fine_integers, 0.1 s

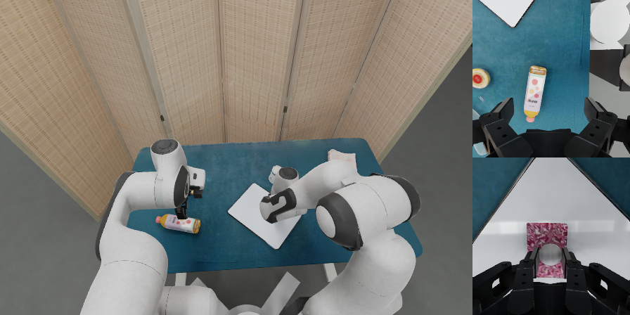R 416 -123 41, 0 2 -100, -100 2 0, 27. L 327 246 306, 0 -1 -100, -100 2 0, 85. Camera -97 76 1112, 62 -2 -78, -3 -100 0
41576,-12321,4053,-21895,22364,252,2707,32708,24588,30575,21925,-22350,97,8491

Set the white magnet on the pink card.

42165,-11980,3723,-21899,22503,37,0,32706,24586,30572,21924,-22351,96,8495
